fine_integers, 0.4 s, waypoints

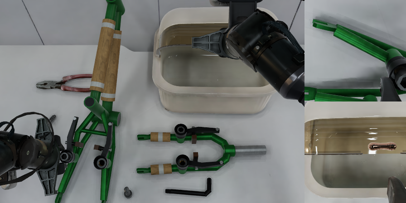R 468 -129 319, 64 -1 -76, -2 -100 -1, 12. L 295 259 123, 32 -5 -95, 93 20 30, 33. Camera -13 -8 852, 54 6 -84, 3 -100 -5
46766,-12902,31935,29508,-369,10773,1180,29525,25879,12295,18088,22007,2345,3337

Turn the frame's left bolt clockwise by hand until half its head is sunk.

46764,-12901,31925,29509,-368,10758,1196,29827,25714,12683,18113,21876,2452,3360
